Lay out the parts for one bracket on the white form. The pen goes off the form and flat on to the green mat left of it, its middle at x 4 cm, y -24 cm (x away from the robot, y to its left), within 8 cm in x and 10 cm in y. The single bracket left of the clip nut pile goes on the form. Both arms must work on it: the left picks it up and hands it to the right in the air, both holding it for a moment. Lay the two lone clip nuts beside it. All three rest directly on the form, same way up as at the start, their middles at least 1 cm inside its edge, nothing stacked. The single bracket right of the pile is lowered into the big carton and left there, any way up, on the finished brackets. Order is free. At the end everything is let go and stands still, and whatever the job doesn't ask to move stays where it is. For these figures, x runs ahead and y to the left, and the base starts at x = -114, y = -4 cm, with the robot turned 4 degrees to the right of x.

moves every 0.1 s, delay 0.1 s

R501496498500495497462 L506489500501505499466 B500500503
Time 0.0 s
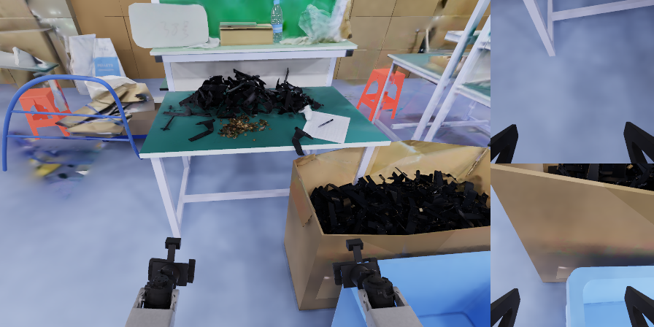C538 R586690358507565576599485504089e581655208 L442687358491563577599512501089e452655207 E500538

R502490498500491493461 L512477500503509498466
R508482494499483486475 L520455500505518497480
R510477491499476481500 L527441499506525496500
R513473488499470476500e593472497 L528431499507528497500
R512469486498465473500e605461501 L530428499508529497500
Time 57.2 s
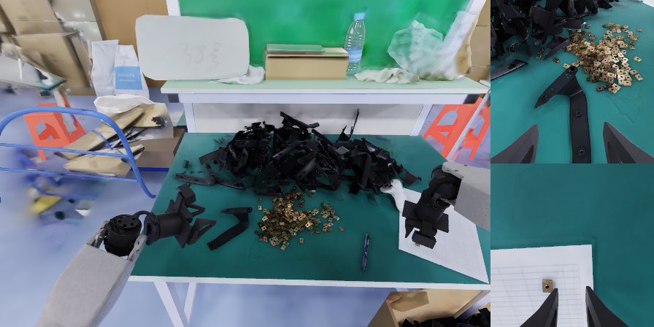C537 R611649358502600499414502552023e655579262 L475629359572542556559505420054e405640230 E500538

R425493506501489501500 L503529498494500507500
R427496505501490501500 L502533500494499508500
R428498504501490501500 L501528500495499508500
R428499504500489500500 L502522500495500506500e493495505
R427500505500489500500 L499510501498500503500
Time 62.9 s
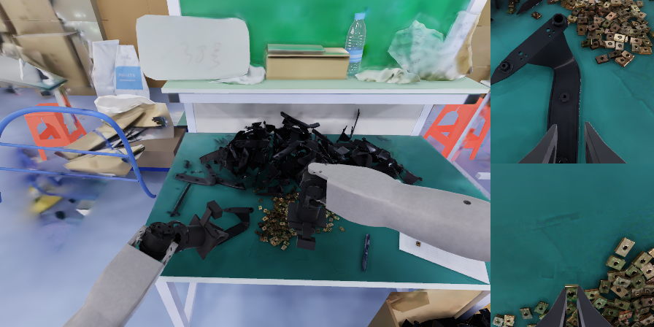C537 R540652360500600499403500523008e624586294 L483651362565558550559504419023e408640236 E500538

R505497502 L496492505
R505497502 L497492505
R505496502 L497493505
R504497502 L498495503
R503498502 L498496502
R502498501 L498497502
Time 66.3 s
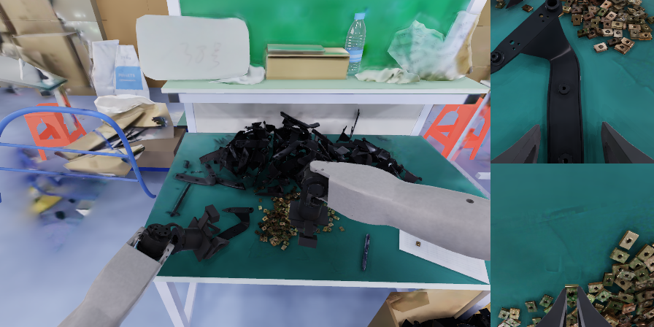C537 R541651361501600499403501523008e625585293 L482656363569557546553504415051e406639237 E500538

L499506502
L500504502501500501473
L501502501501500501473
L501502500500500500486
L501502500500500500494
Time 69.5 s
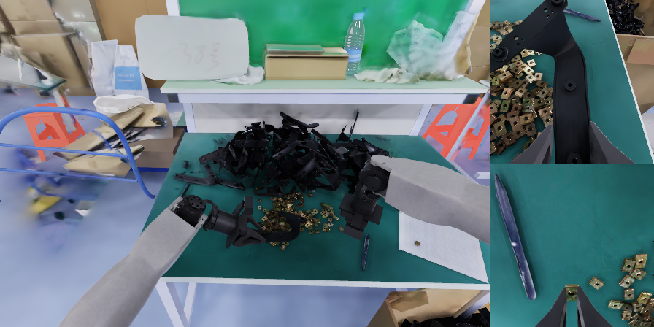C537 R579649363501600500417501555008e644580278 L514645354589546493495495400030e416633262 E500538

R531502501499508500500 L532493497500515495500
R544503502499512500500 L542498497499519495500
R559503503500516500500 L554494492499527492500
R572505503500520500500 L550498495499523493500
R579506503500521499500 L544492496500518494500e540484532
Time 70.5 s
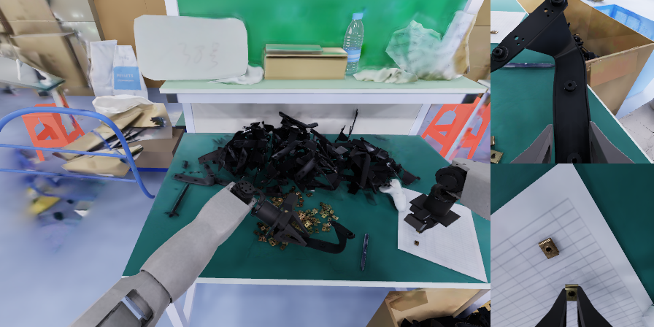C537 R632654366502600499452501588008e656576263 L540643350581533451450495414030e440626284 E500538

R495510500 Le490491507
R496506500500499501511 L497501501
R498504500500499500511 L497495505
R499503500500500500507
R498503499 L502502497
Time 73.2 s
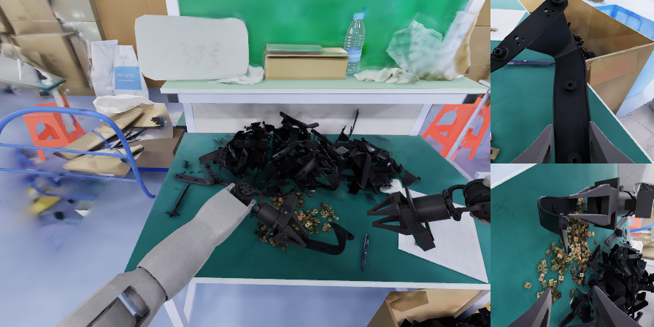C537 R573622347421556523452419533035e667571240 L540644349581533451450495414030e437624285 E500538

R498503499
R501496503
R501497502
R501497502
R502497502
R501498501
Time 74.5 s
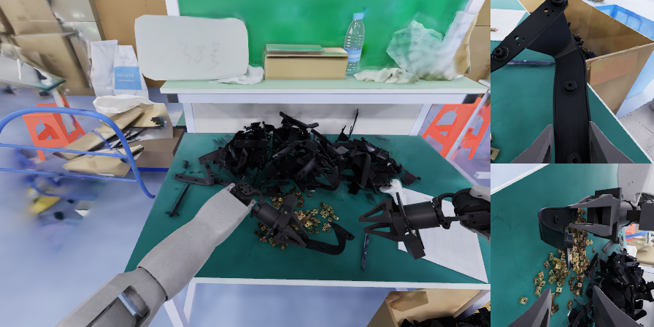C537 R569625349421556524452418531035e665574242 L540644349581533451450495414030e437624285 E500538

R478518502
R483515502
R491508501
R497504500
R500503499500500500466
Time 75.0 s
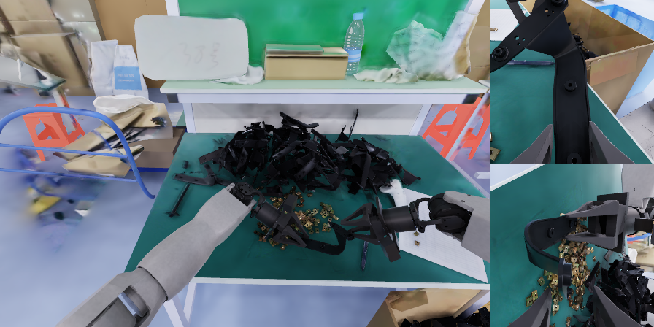C537 R562630350420556523452418532035e663579247 L540644349581533451450495414030e437624285 E500538

R500503499500500500466
R500503499499500500480
hold
hold
hold
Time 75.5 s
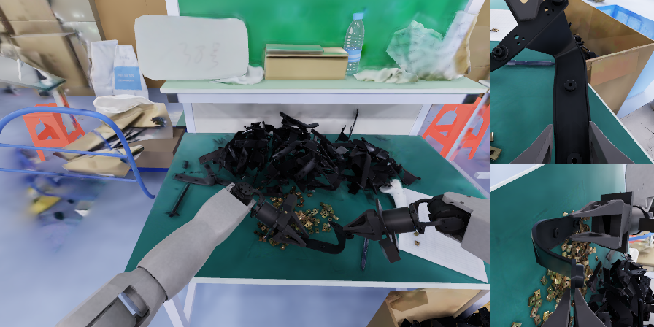C537 R562631350421556524452418532003e663579247 L540644350581533452450495413030e437624285 E500538

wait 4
R500500500500500500514
R500500500500500500510
R499500500500500500508
R500500500
hold
hold
R497502501
R494504502
R495504501500500500488
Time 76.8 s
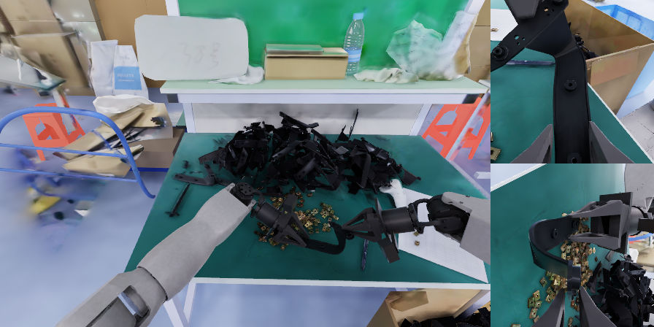C537 R561631350420556523452418532012e662579247 L541644349581533451450495413030e437624285 E500538

R497503500500500500488
hold
hold
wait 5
L500500500500501500526
L500500500500501500526
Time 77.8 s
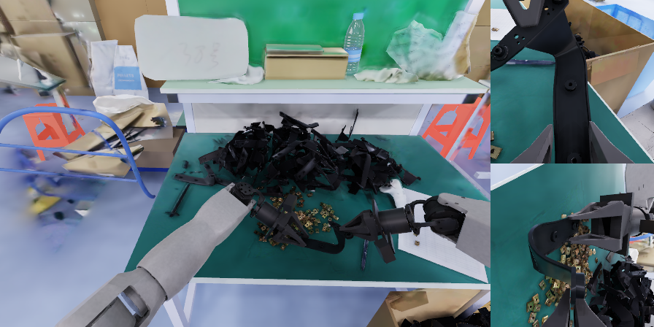C537 R560632350420556523452418532003e662580248 L540644349581533451450495413034e437624285 E500538

L500499501501500500517
L500498501
hold
hold
hold
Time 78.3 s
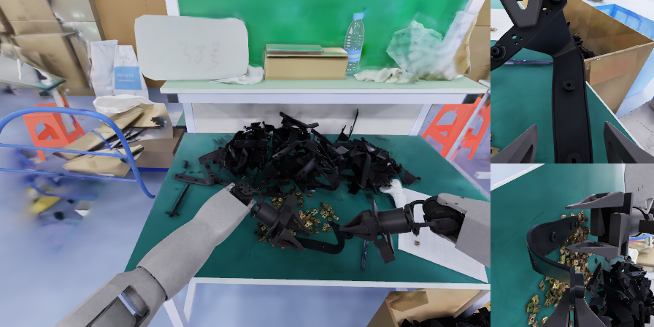C537 R560632350420556523452418532003e662580247 L540644349581533451450495414055e437624285 E500538

R512500500501502500498 L493497504
R524501500502505500498 L487494509
R548503499503511500498 L472489511
R567505500503515501498 L459484513
R578506499503517500498 L456486500e458487497
R579506500504517500498 L462488486e451489490
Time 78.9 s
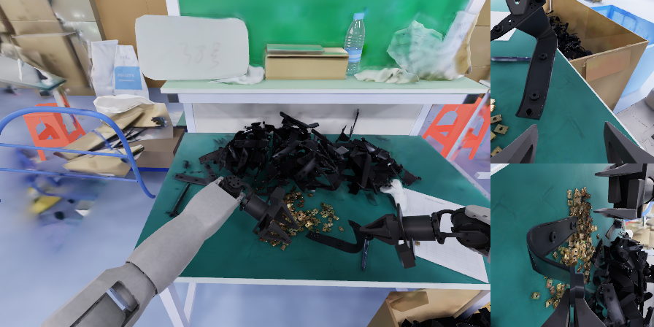C537 R577632351423552538460415535003e667574237 L530639352581532451449496414055e431621285 E500538

R577505498504517500498 L471493481
R576506498504517500498 L479495487
R576507497503517501498 L490501494
R576506498503517501498 L498502495e490493501
R576505498504517501498 L501501497e491491504
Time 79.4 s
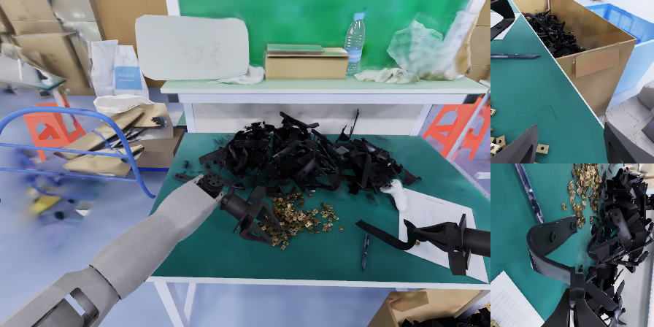C537 R614634351437546563473411537003e672563222 L520635347581533452450496414055e417618282 E500538

R575504498504516501498 L498501499
R574506498503516501498 L496495505
R574506499504517500498 L498497503
R557518498503511500498 Le493492504
R540530498501504500498 L500503498e493490504
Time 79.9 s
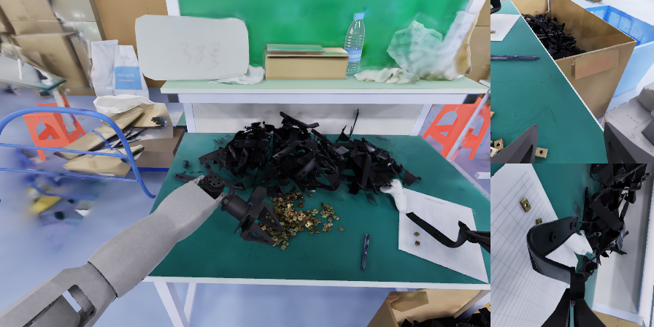C537 R650637351456539581485408536003e673558215 L520636347581533451450496414055e416616283 E500538

R519529499 L498500501
R502523500 L498495504
R494509500500499501540
R497502501499500500540 L501502498
R500500500499500500534 L501503498
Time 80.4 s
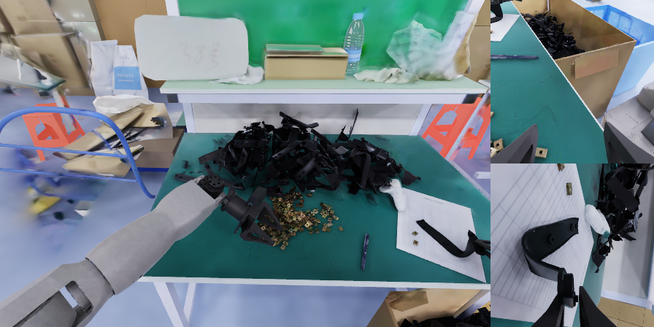C537 R658647350459539582486408536022e672562218 L520636347581533451450496414055e414614284 E500538

R500499501500500500514
hold
hold
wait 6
R505495489
R511489478
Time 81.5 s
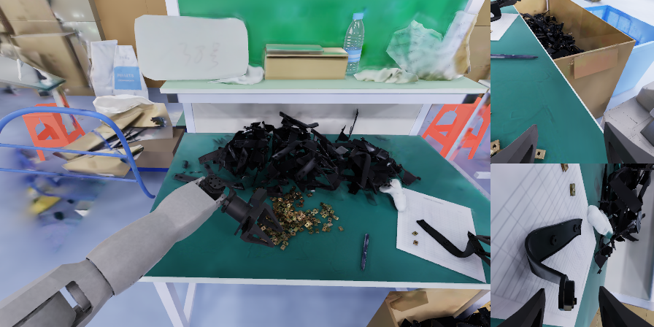C537 R658647350458539582486408537045e672561217 L520636347581533451449496414055e414614284 E500538

R516473467
R514477472
R514468472
R508475479
R503478482
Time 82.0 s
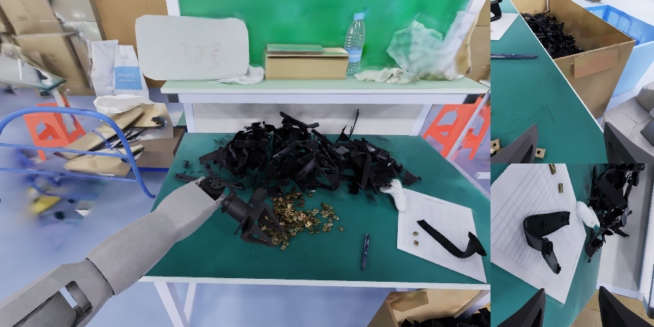C537 R663635338459539582485408537045e673549207 L520636347581533451450496414055e414614284 E500538

R507479484
R504486490
R501494496
hold
hold
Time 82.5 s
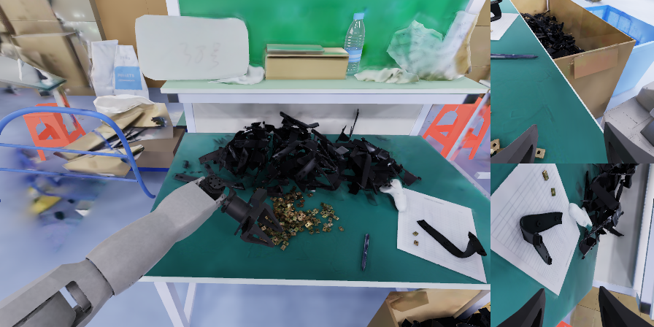C537 R665628333459540582485408537045e672542202 L520636347581533451450496414055e414614284 E500538

hold
hold
hold
hold
hold
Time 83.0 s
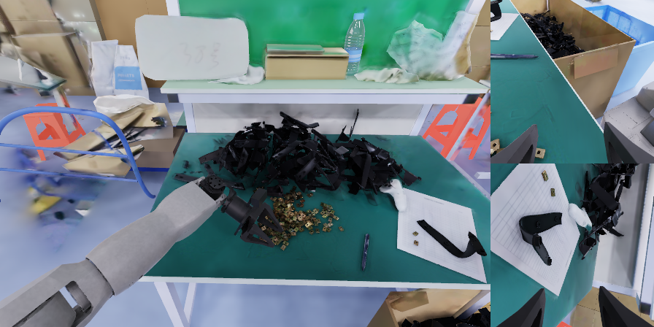C537 R665628333459539582485408537045e672542202 L520636347581533451450496414055e414614284 E500538

hold
hold
hold
hold
hold
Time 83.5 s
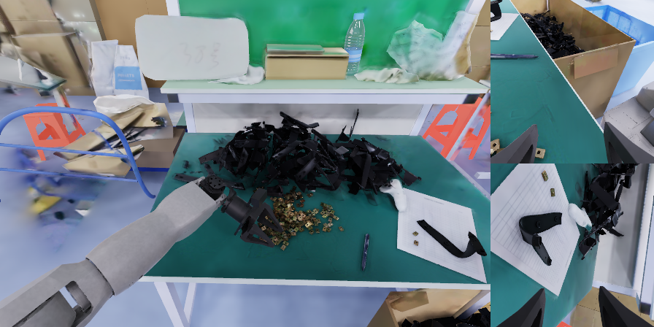C537 R665628333459539582485408537045e672542202 L520636347581533451450496414055e414614284 E500538

hold
hold
hold
hold
hold
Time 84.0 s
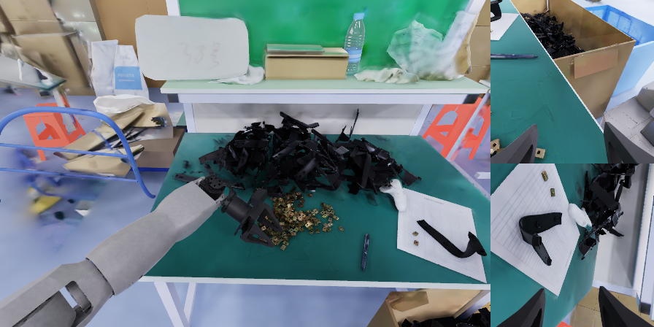C537 R665628333459539582485408537045e672542202 L520636347581533451450496414055e414614284 E500538

done
